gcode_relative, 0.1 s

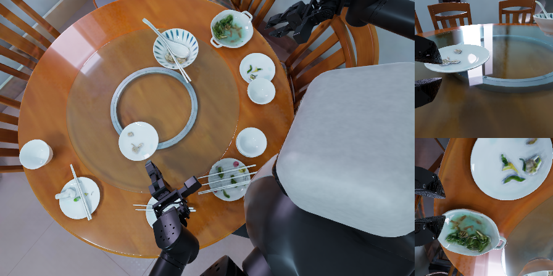R 432 -496 121, 56 18 -81, 77 25 59, 27. L 374 251 72, 83 -17 -53, -52 11 -85, 21. Camera 187 120 855, 13 -13 -98, -70 -71 0

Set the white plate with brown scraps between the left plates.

T1 G91 G1 X0.0 Y0.0 Z0.0 A0.0 B0.0 C0.0 S27.8
T2 G91 G1 X2.8 Y-0.9 Z-3.1 A0.0 B0.0 C0.0 S22.3
